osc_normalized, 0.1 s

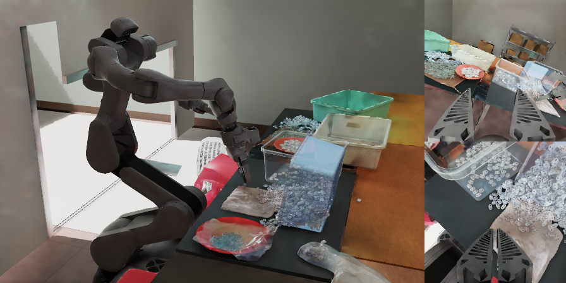R 559 -91 45, 24 18 -95, 62 -78 1, 10. L 359 247 179, 94 -3 -35, 10 -94 33, 119. Camera 1012 -1729 827, -32 88 -34, 94 34 0

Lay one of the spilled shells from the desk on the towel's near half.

[-0.006, -0.006, -0.012, 0.000, 0.002, -0.019, 0.90, 0.000, 0.000, 0.000, 0.000, 0.000, 0.000, -0.98]
